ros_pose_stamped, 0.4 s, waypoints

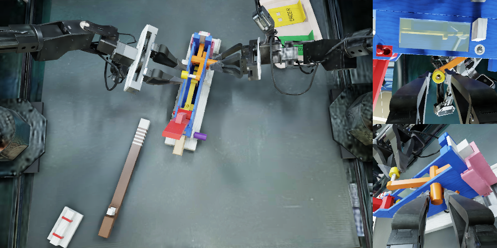R 133 -68 124, 7 97 -23, 73 -21 -65, 15. L 94 13 163, -25 -86 -45, 97 -26 -5, 16. Camera -199 8 874, 24 0 -97, -4 -100 -1
right_pose: {position: {x: 0.1330, y: -0.0681, z: 0.1242}, orientation: {x: -0.728, y: -0.296, z: -0.273, w: 0.555}}
right_gripper: {position: 0.0154}
left_pose: {position: {x: 0.0944, y: 0.0125, z: 0.1631}, orientation: {x: 0.665, y: 0.529, z: -0.431, w: 0.303}}
left_gripper: {position: 0.0164}

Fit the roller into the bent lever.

right_pose: {position: {x: 0.1329, y: -0.0683, z: 0.1245}, orientation: {x: -0.727, y: -0.298, z: -0.274, w: 0.555}}
right_gripper: {position: 0.0000}
left_pose: {position: {x: 0.0954, y: 0.0096, z: 0.1650}, orientation: {x: 0.664, y: 0.530, z: -0.431, w: 0.304}}
left_gripper: {position: 0.0000}
